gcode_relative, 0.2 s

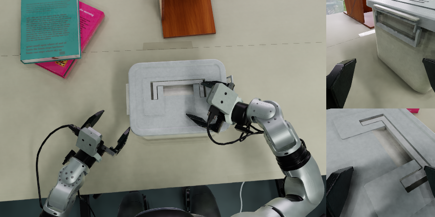R 313 -89 159, 46 76 -46, 87 -48 8, 82. L 282 122 103, 79 -59 -17, -59 -81 1, 79. Camera 78 7 918, 28 -1 -96, -5 -100 0

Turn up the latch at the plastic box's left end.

T1 G91 G1 X-0.2 Y0.5 Z0.2 A-0.1 B0.0 C0.1 S81.8
T2 G91 G1 X0.3 Y0.8 Z0.8 A-0.1 B0.1 C0.4 S79.0
